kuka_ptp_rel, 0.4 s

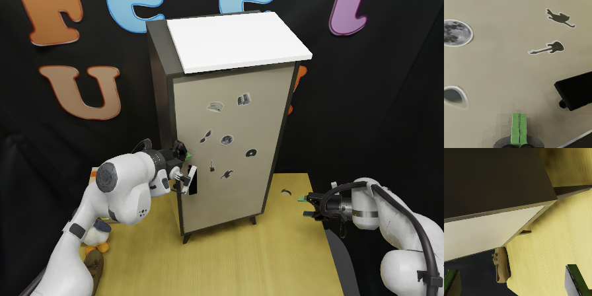R joints 38 -6 -49 -141 78 120 -40, 524 -224 281, 37 83 -42, -16 -39 -91, 91. L joints -51 -55 33 -132 13 141 108, 479 240 641, 69 -51 -52, -41 32 -86, 0. Camera -246 191 1418, 70 -6 -71, -4 -100 4

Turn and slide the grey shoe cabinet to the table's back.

R: GRIP(90.7)
L: PTP_REL {A1 -1.10, A2 -0.20, A3 1.45, A4 0.99, A5 -0.11, A6 -0.90, A7 1.72}
L: GRIP(0.4)
